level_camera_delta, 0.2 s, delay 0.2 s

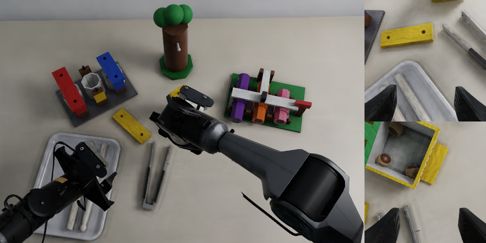R 8 766 305, 7 97 21, 87 4 -50, 58. L -187 752 227, 32 74 59, 67 26 -69, 57. Camera 856, 0 91 41, 100 0 0

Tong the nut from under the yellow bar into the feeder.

R500500500500500500501 L507509495498494495501
